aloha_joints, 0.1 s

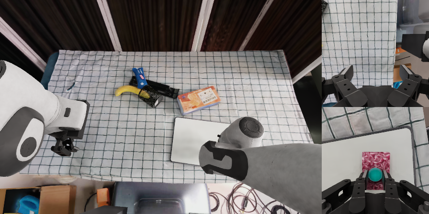R joints 4 8 -5 -160 3 168 56, 374 -267 34, 0 -1 -100, -97 26 0, 26. L joints 1 -41 -1 -153 -1 112 44, 331 249 313, 0 -1 -100, -100 -2 0, 85. Camera 203 -23 857, 40 4 -92, 7 -100 -1
[0.015, -0.707, -0.010, -2.667, -0.017, 1.954, 0.775, 1.00, 0.064, 0.137, -0.093, -2.792, 0.047, 2.924, 0.971, 0.30]

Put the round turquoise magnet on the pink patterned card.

[0.015, -0.707, -0.010, -2.667, -0.017, 1.954, 0.775, 1.00, 0.061, 0.139, -0.092, -2.794, 0.049, 2.929, 0.959, 0.55]
